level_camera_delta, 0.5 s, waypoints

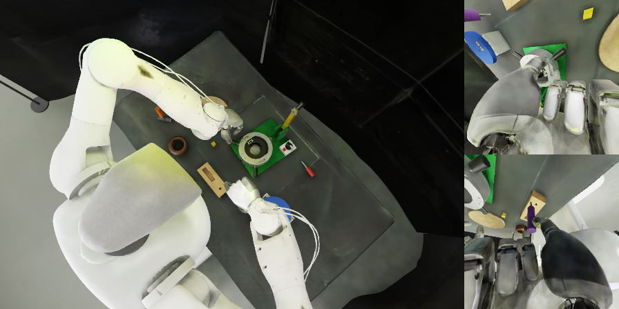R -13 952 97, -15 96 23, 38 27 -89, 15, tips -46 -84 195, -43 -106 195, -27 -77 97, -7 -79 92, 11 -87 82. L -17 988 317, -5 96 -27, 43 26 86, 26, tips -47 76 195, -48 111 195, -27 78 99, -5 79 94, 13 85 84. Camera 1119, -2 97 24, 100 2 0

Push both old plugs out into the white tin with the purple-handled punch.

R442532524480483488485t499501501i500500500 L500500500500500500499t500500500i500500500
